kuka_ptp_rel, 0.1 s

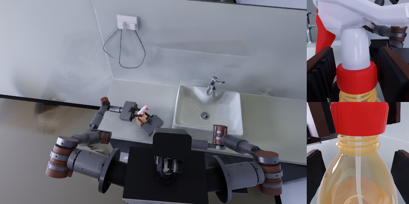R joints -55 94 12 -70 -61 36 99, 438 147 95, 67 74 -8, 74 -67 0, 60. L joints -115 -88 84 -49 -102 100 108, 444 157 138, -21 -95 22, -98 20 -6, 36. Camera -179 47 1272, 54 2 -84, 7 -100 2

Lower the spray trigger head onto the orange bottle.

R: GRIP(54.7)
L: PTP_REL {A1 -0.06, A2 0.00, A3 0.00, A4 0.19, A5 0.03, A6 0.02, A7 0.10}
L: GRIP(19.9)
